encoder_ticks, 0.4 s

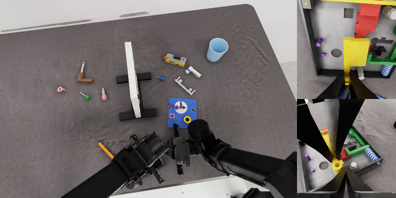R joints 28 95 23 27 -47 -37, 214 -47 26, 8 87 -49, 100 -10 -1, 0. L joints -59 103 67 -39 2 -172, 197 -21 44, 10 -24 -96, 92 40 0, 7. Camera 149 -6 747, 35 -4 -94, -14 -99 -1
2368,3134,2314,2355,1515,1632,0,1378,3222,2815,1602,2070,96,7

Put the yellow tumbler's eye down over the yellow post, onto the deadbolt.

2371,3138,2306,2331,1560,1632,0,1378,3224,2815,1599,2070,95,0
